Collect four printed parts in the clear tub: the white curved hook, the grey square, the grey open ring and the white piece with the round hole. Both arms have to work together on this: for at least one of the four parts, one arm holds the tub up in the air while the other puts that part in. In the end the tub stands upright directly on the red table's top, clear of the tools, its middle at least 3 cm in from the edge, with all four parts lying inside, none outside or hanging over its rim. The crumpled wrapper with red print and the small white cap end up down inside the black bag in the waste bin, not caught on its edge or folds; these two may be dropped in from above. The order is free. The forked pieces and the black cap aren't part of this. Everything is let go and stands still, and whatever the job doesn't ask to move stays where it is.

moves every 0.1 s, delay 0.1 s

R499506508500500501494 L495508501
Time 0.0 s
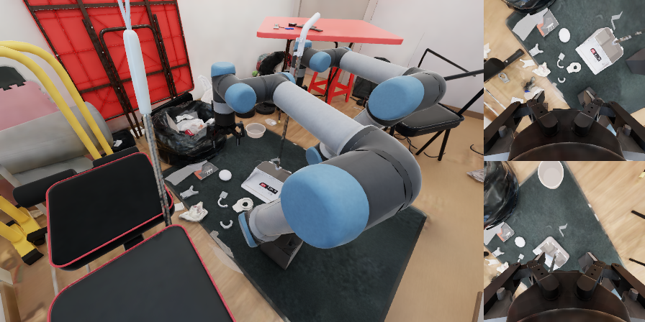C541 R568618508499600501599501514085 L485617412499600499599502514085

R499512516500500502494 L490516501
R498527535499501504490 L479537502
R497537547499501505495 L471551502500501499500
R497546558498502506490 L465564503
R497547558499501506494 L464565503500502499500
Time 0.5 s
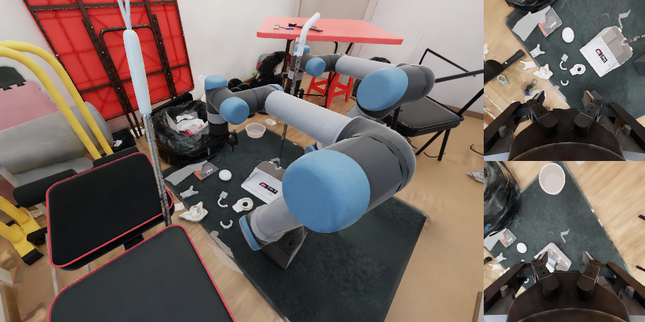C541 R567629524493600501599507513073 L475633414499600500599501514085

R497549560498502506490 L463567502
R496549559498501506495 L463567502499502499500
R497549560498502507490 L463567502
R497548560499501507495 L464567502500502499500
R497548560499502507489 L465567501
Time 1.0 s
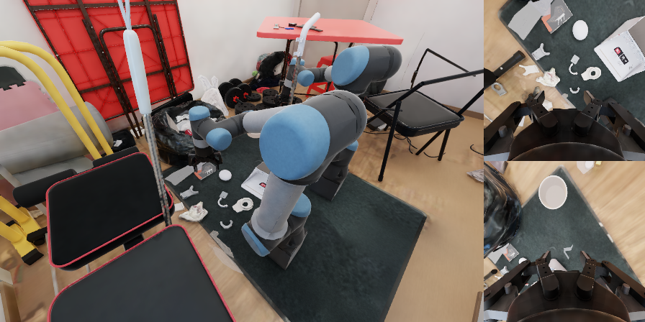C541 R565650552482598500598518510058 L457662416499600500599501511085

R496548560498501506494 L466567501500502499500
R496548560498502507489 L467568501
R496548560499501507495 L467569501499502499500
R495550558499502507488 L472564501
R494552556499501507493 L477559501
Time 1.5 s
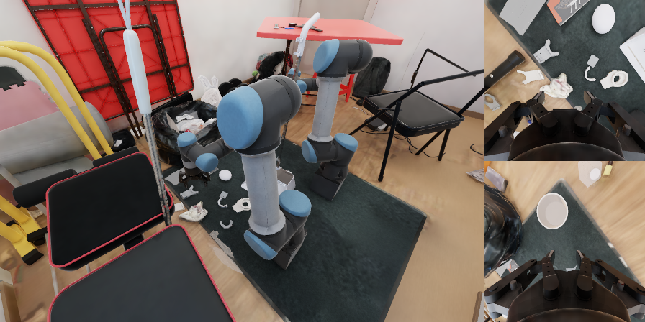C541 R563671579472596499596528508046 L442692418500600500600500509085

R492554550498502507488 L485554501
R491554544498501506495 L489553500
R489553534499501504495 L495540499
R488553527 L498529499
R486552514 L501513499
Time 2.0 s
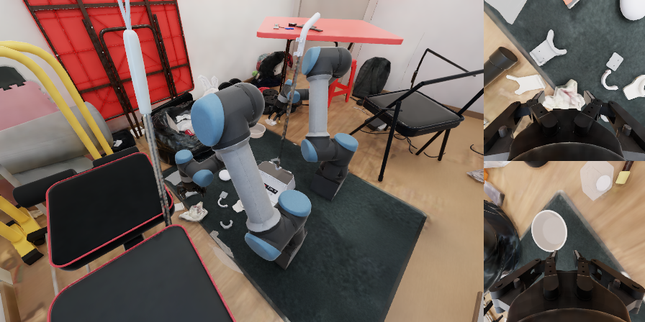C541 R559695598464593499593536506034 L437711418500600500600500509085

R483552507 L501507499
R486540500 L501501498
R489529499 L501501498
R495514498 L502502498
R497508498 L502502499
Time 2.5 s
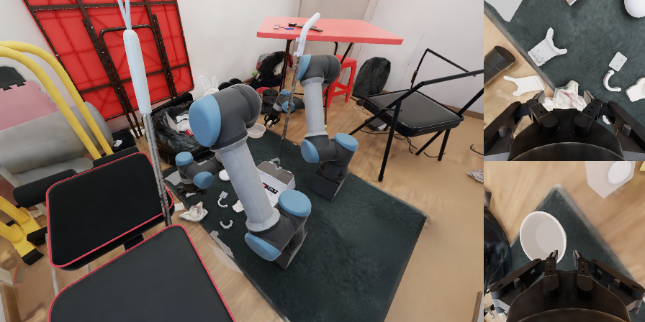C541 R553710600464593499593536506034 L437713418500600500600500509085

R500503498 L501501499
R500503498
R500502498
hold
hold
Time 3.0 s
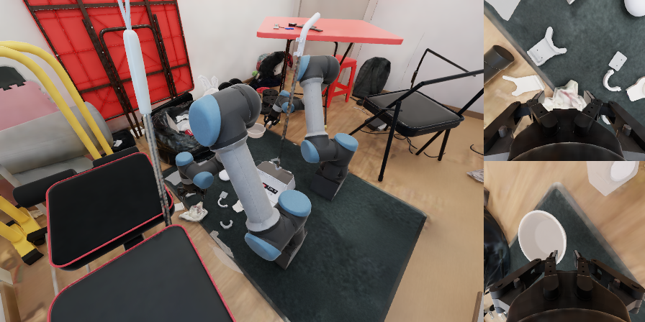C541 R553711600464593498593536505034 L437713418500600500600500509085

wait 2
R497504506 L503509496
R494508512 L507518492
R490517513 L506530493
R488524509 L503535496
R490523504 L500533499
R492518502 L500526499
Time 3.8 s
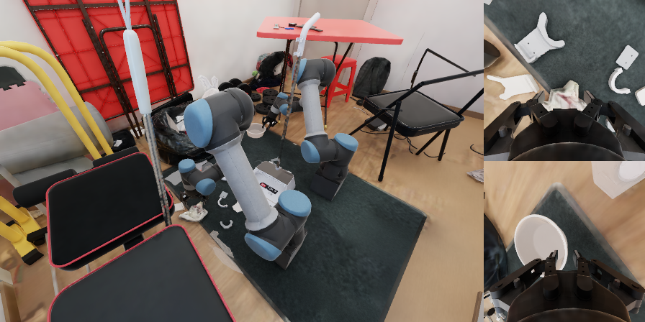C541 R549719604464593498593536505034 L439725416500600499600500509085

R497508501500500500466 L499513500501500500460
R498503501500500500466 L499505500501500500460
R500498501500500500469 L499499501501500500460
R500498501500500500484 L500498501500500500460
R500498502500500500491 L500498501500500500460
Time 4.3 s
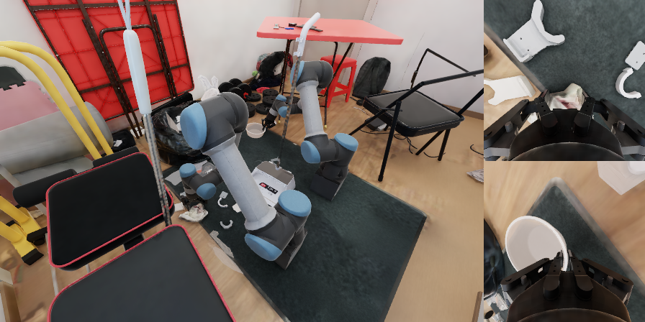C541 R548721604464593498593536505009 L439728416500600500600500509065

R500498502500500500491 L499498500500500500460
R500499501500500500491 L499498501500500500460
L499498501
L499498501
L499498501
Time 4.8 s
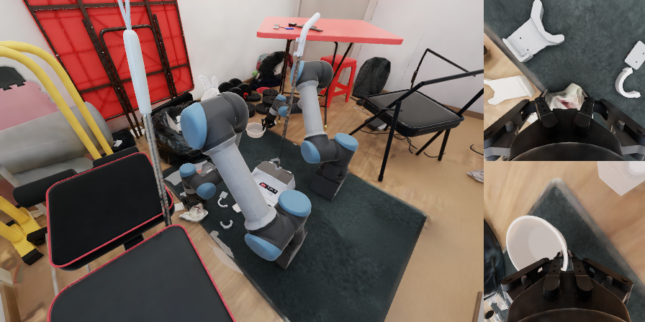C541 R548721604464593498593536505009 L439728416501600500600499509064

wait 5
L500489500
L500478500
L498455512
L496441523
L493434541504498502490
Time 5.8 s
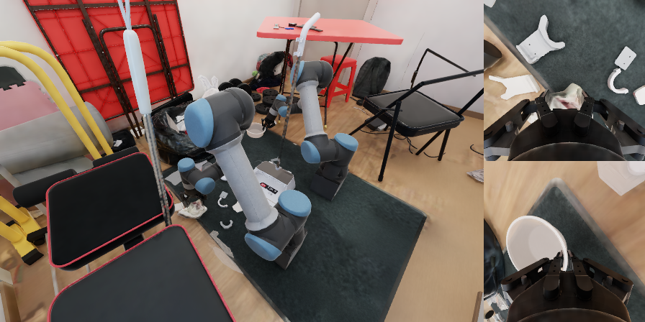C541 R548721604464593498593536505009 L438718418500600500600500509064

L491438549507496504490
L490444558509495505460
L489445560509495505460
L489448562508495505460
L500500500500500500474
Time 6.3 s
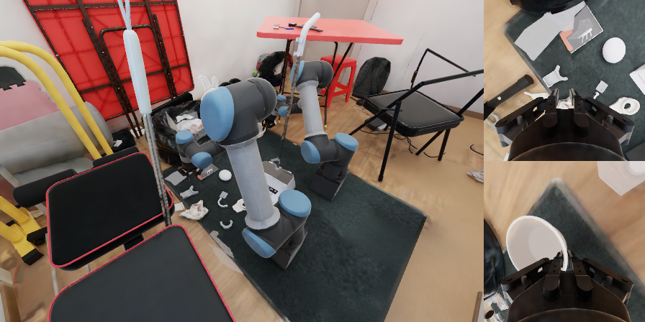C541 R548721604464593498593536505009 L433688444493599512599505516012

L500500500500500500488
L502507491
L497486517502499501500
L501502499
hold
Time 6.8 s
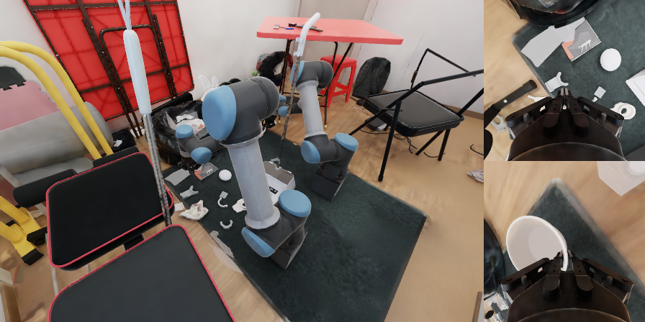C541 R548721604464593498593536505009 L433687445493599512599505515001

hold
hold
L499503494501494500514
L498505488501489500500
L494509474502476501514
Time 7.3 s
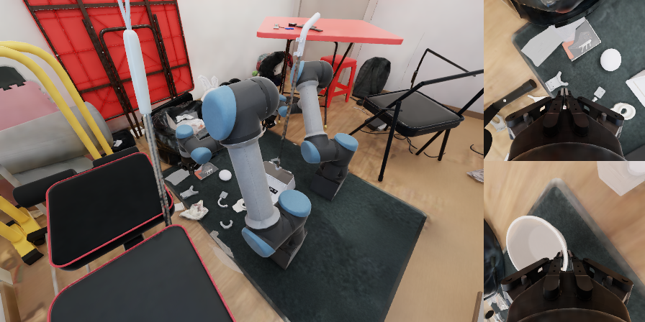C541 R548721604464593498593536505009 L433688443493599512598505522013

L492511464502467501500
L490513456503459501512
L490513456503458501512
L490513458503458501524
L491513460503458501513
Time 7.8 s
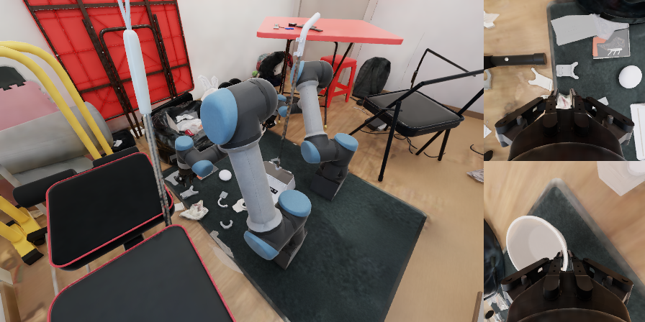C541 R548721604464593498593536505009 L429694426484598510569504572028

L492514463503457501524
L493515466502457501513
L493517467502462500520
L494519468502467500509
L494528469501481500508
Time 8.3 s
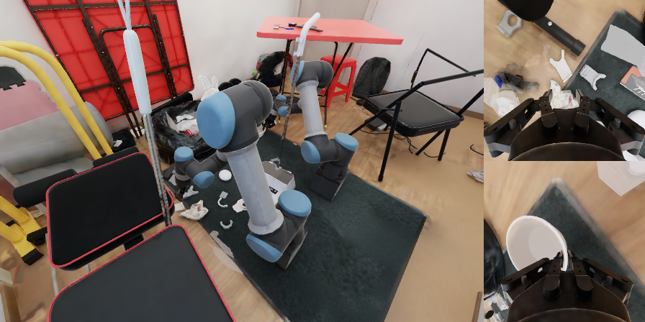C541 R548721604464593498593536505009 L425700410480598503514500599060

L495536471500492500500
L497534480
L500526490
L501514498
L501507499
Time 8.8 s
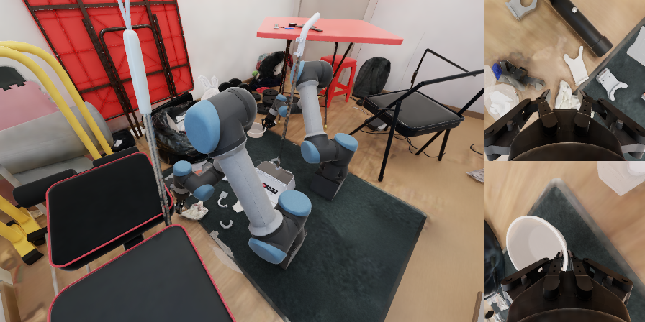C541 R548721604464593498593536505009 L424712403479598501507500600060

L501502499
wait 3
L500511499
L500520499
L500530499
L500531500500501500500
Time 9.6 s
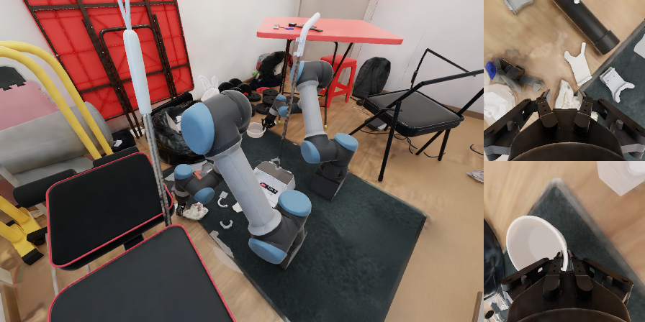C541 R548721604464593498593536505009 L424718403480598501507500600060

L499525500
L499517500
L499512500
L499511500
L499507501500500500460
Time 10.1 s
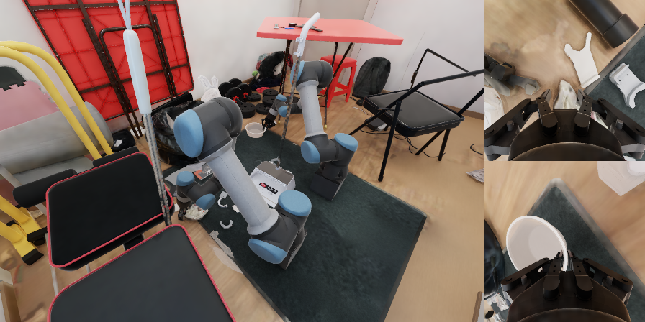C541 R548721604464593498593536505009 L424727403480598501508500600060

L498502501500500500460
L498498501500500501460
L499497501500500501460
L499498501500500500460
L499498501501500500461
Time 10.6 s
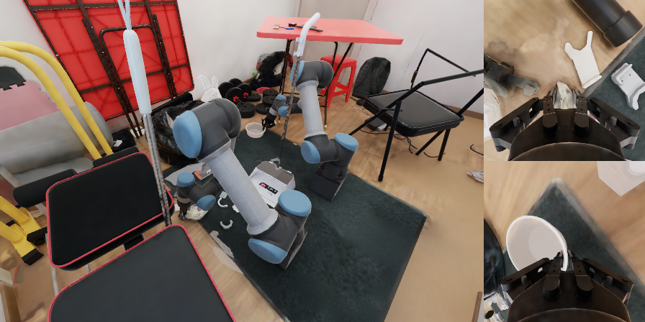C541 R548721604464593498593536505009 L424727403480598501508501600039

L499498501501500500461
L499498501
hold
hold
hold
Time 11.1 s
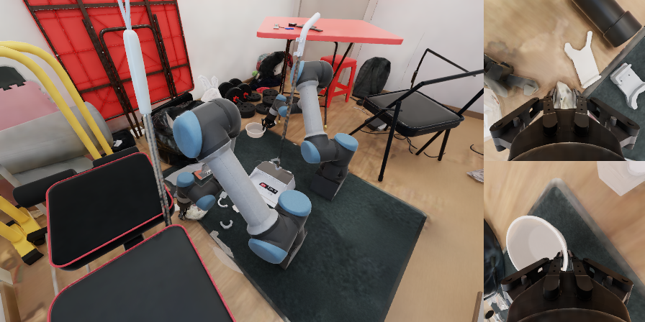C541 R548721604464593498593536505009 L424727403480598501508500600038

hold
L499489500
L499479500
L498457511
L498443521
L496436538502499501490
L494440547504497503490
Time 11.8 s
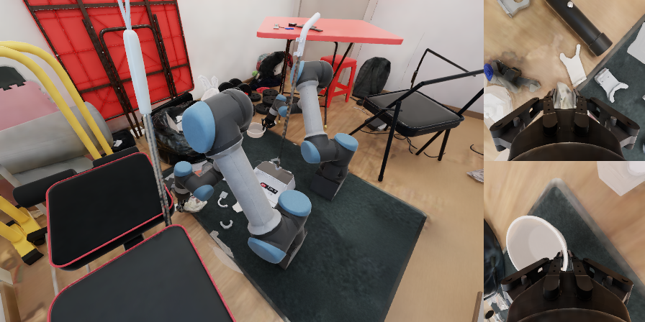C541 R548721604464593498593536505009 L423708409479598502508500600038

L492445556505495504490
L492446558506495504490
L492449560506495503490
L492450561506495503490
L491452563505495503490
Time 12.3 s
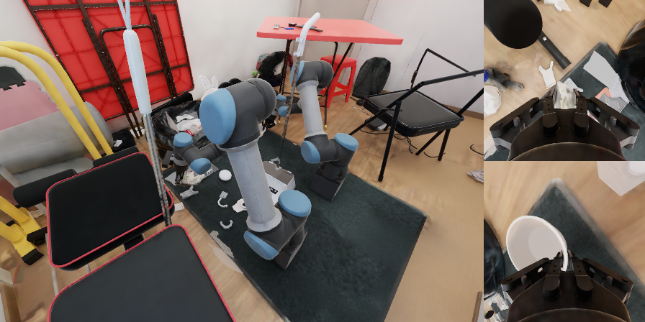C541 R548721604464593498593536505009 L419684436474596509500491600038

L491452563505496503490
L490453564505495503490
L489454564506495504490
L487456565506494504490
L486460565506495504490
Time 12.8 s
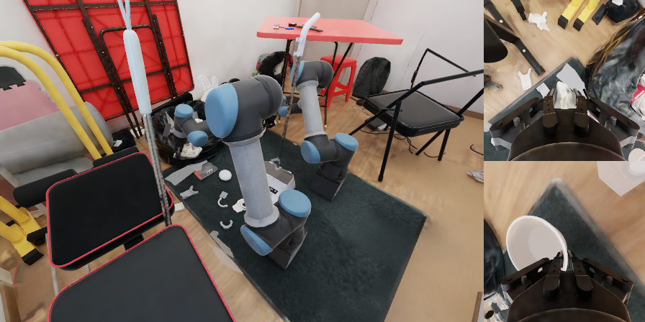C541 R548721604464593498593536505009 L414662464467593515493482598038

L483464567505496503490
L480468568504497502490
L475476569503496502490
L471483570504496502490
L470494572504496503490
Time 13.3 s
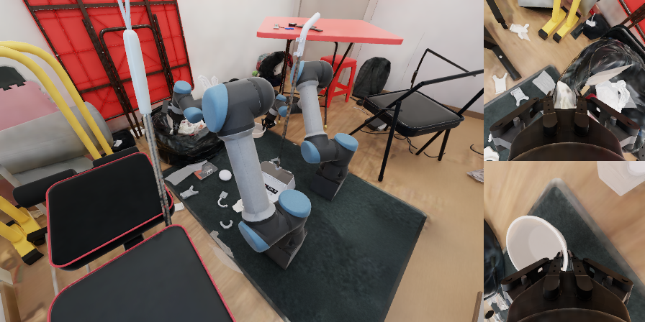C541 R548721604464593498593536505009 L404647495462590520488474596038

L470500573504496502490
L474510574502497501490
L476514574
L481519568
L484521562
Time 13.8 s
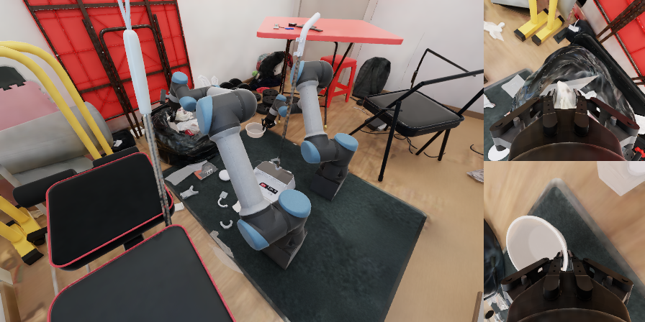C541 R548721604464593498593536505009 L392649528460589523485469594038

L489518544
L493514530
L498510512
L500507506
L501506501
